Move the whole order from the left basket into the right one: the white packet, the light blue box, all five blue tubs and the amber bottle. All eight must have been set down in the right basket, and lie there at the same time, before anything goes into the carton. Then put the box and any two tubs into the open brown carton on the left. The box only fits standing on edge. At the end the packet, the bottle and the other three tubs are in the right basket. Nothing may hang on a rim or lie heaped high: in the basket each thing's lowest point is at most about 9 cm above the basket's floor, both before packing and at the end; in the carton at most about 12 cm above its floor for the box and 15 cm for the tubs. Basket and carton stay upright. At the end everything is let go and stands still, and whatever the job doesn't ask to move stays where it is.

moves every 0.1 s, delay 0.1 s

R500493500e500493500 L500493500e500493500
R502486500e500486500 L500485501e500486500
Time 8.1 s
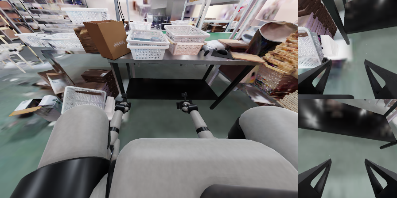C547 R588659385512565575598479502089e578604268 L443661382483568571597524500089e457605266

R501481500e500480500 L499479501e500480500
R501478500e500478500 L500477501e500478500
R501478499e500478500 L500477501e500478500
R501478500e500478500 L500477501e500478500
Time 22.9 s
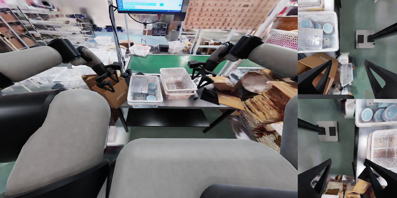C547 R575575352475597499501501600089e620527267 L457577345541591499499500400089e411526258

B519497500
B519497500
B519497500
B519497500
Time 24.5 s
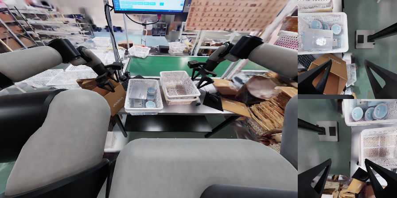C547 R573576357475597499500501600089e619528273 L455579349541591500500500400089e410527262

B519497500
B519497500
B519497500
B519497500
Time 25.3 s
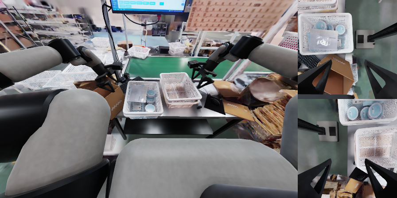C547 R572576358475597499501501600089e618528274 L454579351541591499499500400089e409527264

B519497500
B519497500
B519497500
B519497500
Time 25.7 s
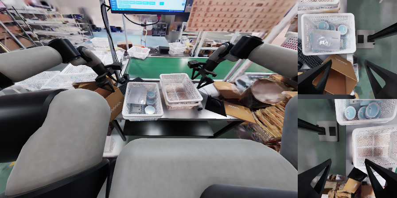C547 R573575356475597499500501600089e619527272 L455578348541591500500500400089e410526261

B519497500
B519497500
B519497500
B519497500
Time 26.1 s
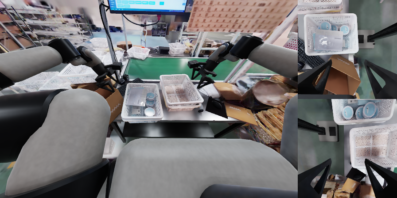C546 R571573357475597499500501600089e617525273 L452576349541591500500500400089e408524261

B519497500
B519497500
B519497500
B519497500
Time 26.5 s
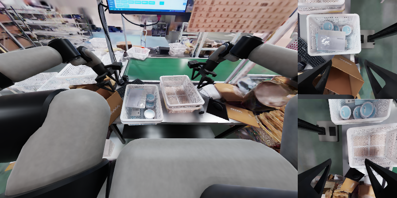C547 R572576354475597499501501600089e617528270 L454579348541591499499500400089e408527260

B519497500
B518497500
B518497500
B518497500
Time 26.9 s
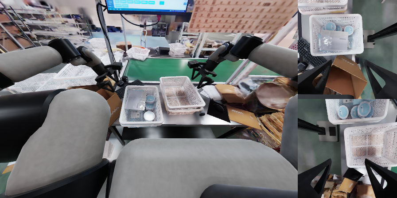C547 R571575354475597499500501600089e616527271 L452577347541591499500500400089e407526260

B519497500
B519497500
B519497500
B519497500
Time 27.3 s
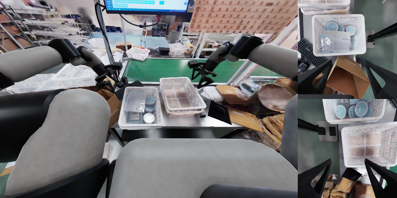C547 R571575356475597499500501600089e617527272 L452578348541591500500500400089e408526260

B519497500
B519497500
B519497500
B519497501
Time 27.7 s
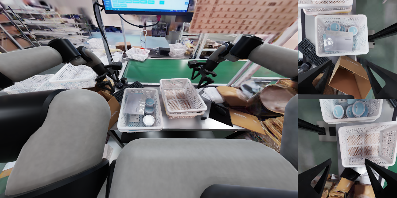C547 R570575355475597499500501600089e616527271 L452578347541591500500500400089e407526259

B519497501
B519497500
B519497500
B519497500
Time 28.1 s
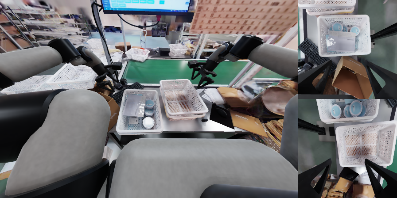C547 R574577355475597499501501600089e619529270 L455580348541591499499500400089e410528261

B519497500
B519497500
B519497500
B519497500
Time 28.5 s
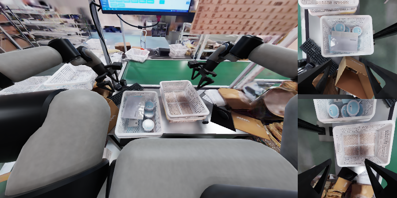C546 R571574358475597499499501600089e617526275 L453576349541591500501500400089e409525261

B519497500
B519497500
B519497500
B519497500
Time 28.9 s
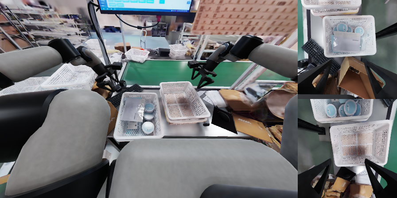C547 R570581354475597499500501600089e616533270 L452583347541591500500500400089e407532259

B518497500
B518497500
B518497500
B519497500
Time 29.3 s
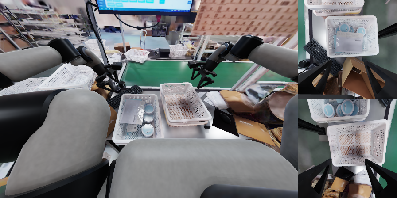C546 R575571359475597499501501600089e619523274 L456574353541591499499500400089e410522266

B519497500
B519497500
B519497500
B514498500
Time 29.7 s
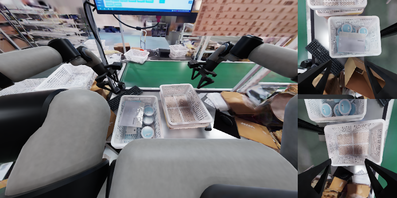C547 R573576354475597499501501600089e618528270 L455578348541591499499500400089e409527260

B509498500
hold
hold
hold
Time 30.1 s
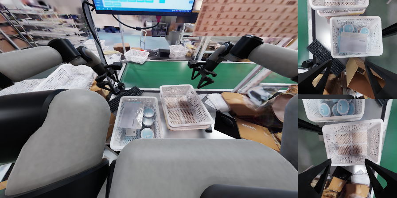C547 R574575357475597499501501600089e619527272 L455578349541591499499500400089e410527262

hold
R492501496502500501471
R484504492505499502471
R468509483509498502484
R460514478511499503500
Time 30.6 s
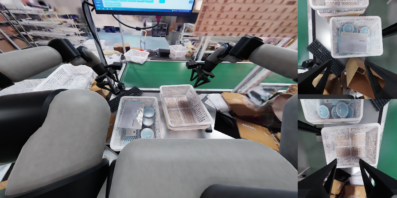C547 R567576355473596508500492600058e620527270 L455578349541591499499500400089e410527262

R450517472512498504500
R448521470513499504500
R444522468514498504500e493487499
R444519469514498504500e486478504
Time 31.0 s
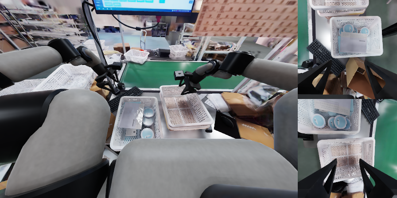C547 R545586342466591524498474597059e620526269 L455578349541591499499500400089e410527262

R442509475518498504500
R438503478521497504500
R438509474518496505500
R438511472517496505500
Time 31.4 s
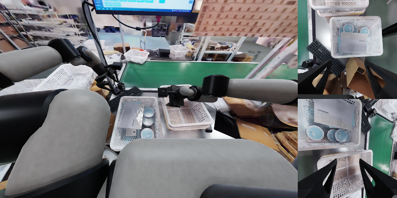C547 R524592333462580545499451587059e612528277 L455578349541591499499500400089e410527262

R438512471516496505500
R436515467515496505500
R438519468515496506500
R438524468514496506500
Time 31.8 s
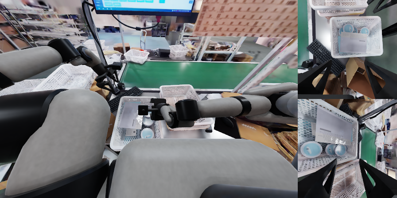C547 R500598322456564562499430572059e598551290 L455578349541591499499500400089e410527262

R446530472514497505500
R451535474513497506500
R466535481511498504500
R475531487509499504500
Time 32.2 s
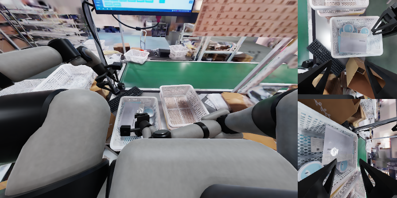C547 R482613314450548572502417556059e582578289 L455578349541591499499500400089e410527262

R484522491506499503500
R490516493503499502500
R494506495
R497500498
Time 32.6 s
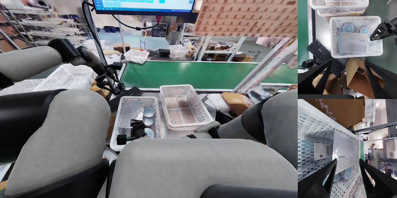C547 R478620312448542575503414551059e578586283 L455578349541591499499500400089e410527262

R498497499
R499498499
R499498499
R499498499
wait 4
R497506501502500499500
R495514502504500499500
R491523504505499499500
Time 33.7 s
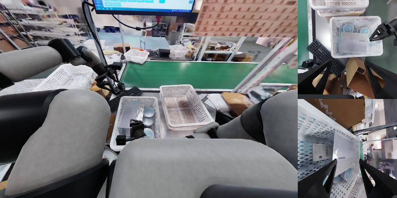C547 R476622312448540576503412548059e577589282 L455578349541591499499500400089e410527262

R488527507505499499500
R487521514504500500500e489515485
R487515515e490513486
R490513512
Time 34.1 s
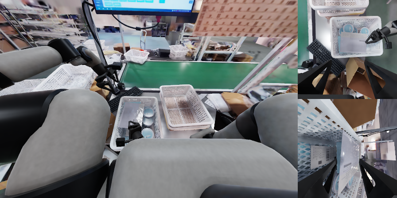C547 R471631317447533578503409541059e573593278 L455578349541591499499500400089e410527262

R492510510
R496504507
R498501503e499503494
Re501503493
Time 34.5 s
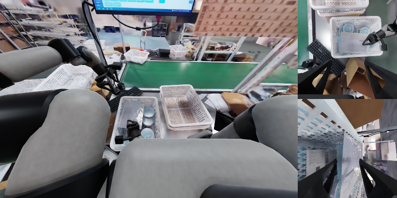C547 R469633319447533578502409541059e571595276 L455578349541591499499500400089e410527262

R501502500
R502501501
hold
hold
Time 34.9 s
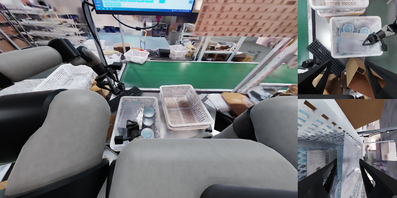C547 R469633319447534578502409542059e571596275 L455578349541591499499500400089e410527262

hold
hold
hold
R500494501504500500492
R500488501508500499492
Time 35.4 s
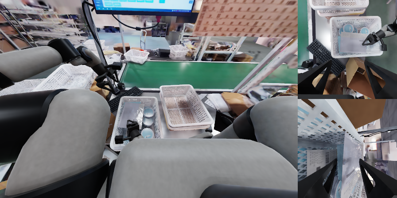C547 R469633319447534578502409542056e571596275 L455578349541591499499500400089e410527262

R500479501513500499485
R499472500517500499485e499503493
R499467500515500499485e500503492
R501472497509501499485
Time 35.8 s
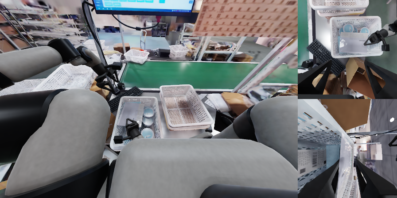C547 R469623320448518583501403522033e571596275 L455578349541591499499500400089e410527262

R501477496506500500485
R499480498503500500485
R499488499501500500488e501500497
R499493498501499500490e501502494
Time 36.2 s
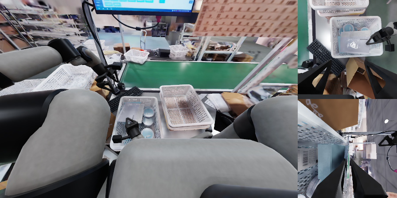C547 R469616320448514584501401517008e572596275 L455578349541591499499500400089e410527262

R500499498500500500493
hold
hold
hold
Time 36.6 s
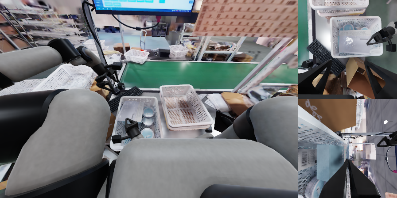C547 R469616319448515584501402518003e572596274 L455578349541591499499500400089e410527262

R500498500
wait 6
R504490502
R508482503
R519471508
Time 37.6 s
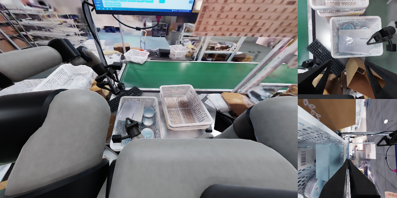C547 R471613320449514585501402518003e575594275 L455578349541591499499500400089e410527262

R529469512
R544478518499498499498e550474500
R553490521498497499498e559471488
R564500525499498497498
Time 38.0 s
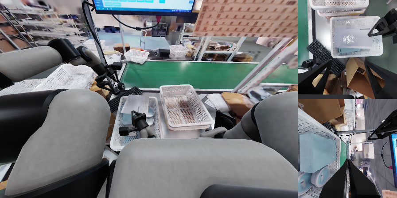C547 R485602327446514583502402518003e590585276 L455578349541591499499500400089e410527262

R565504522498497498498
R566500525
R566499525499498499498
R564500523498497499498e537454478
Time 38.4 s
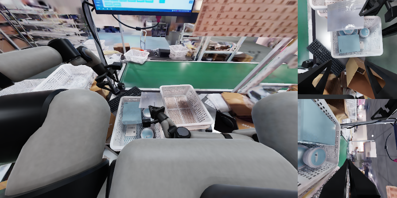C547 R510604337443517580500402521003e610569269 L455578349541591499499500400089e410527262

R565497525e530456480
R564499522499498499498
R562503519497497500498
R567501525498498499498 Le501493499
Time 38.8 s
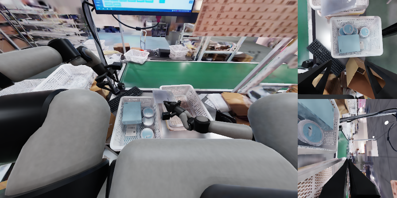C547 R536604347440519577499403523003e620554264 L455578349541591499499500400089e410526262

R565497525 Le501493499
R558507519496498500498 L506501496501499502500
R553518514493498500498 L512506490502499503500
R542525514492499500498 L524519473499499505500
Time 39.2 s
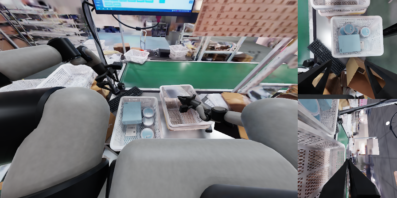C547 R560606357438522575497404527003e623549261 L458579348539592502500502400089e411524261

R530528515491499500498 L529526464498497507500
R512533510490499501498 L536531457498497508500
R504535507490499501498e494534498 L538532455499497508500
R499528503492499501498e494532495 L541532454499497508500
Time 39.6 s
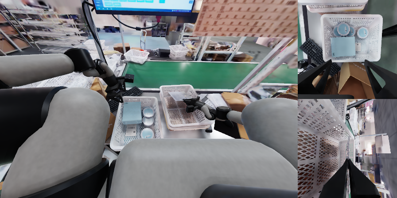C547 R569618363437532571496407537003e622556262 L470592332530595499504497400089e412520260

R498525498494500501498 L546527456502497510500
R496521495496499501498 L554529454504499512500e519502529
R498515500 L555540447502500513500e521516543
R498506501 L545550456502502511500e520533549
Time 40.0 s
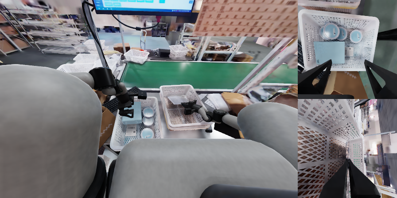C547 R569628362437535570497410543003e620565261 L485605317517598502512500401089e416525267

Re498509494 L535553469501503506500
Re499508493 L513558489502499504500
R497499497 L508566481496501502500
R494500496 L503555490e511524511
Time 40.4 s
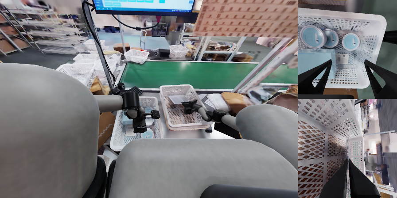C547 R570629363438535570497409542003e619568260 L494628310512599503511501401089e422541280

R496498498 L501545492e510516509
R497499498 L501529493
R498498499e499507494 L500520497
R499498499e499506494 L500511493
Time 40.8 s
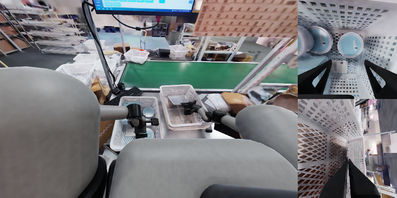C547 R569628363437535569496410543003e619568260 L495641309512599502511501401089e425549282

L499505494
L498501495
R502498501 L498501495
R501499501 L498502495
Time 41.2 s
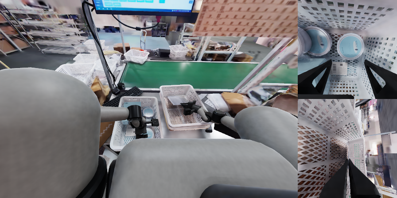C547 R569629362437535569497410543003e618570259 L495642309512599502511500401089e425550282

R501497501 L498502495
R501497501 L498500497
R500498501 L499499498
hold
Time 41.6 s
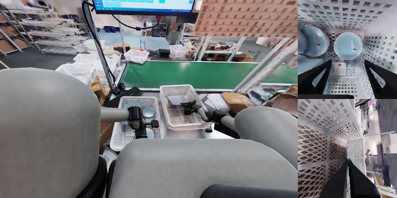C547 R569628363437535570497410542003e618570258 L494643307512599501510499401089e425550282

hold
hold
hold
R500504500497500500538 L499508500
R500509500493500499538 L497517500
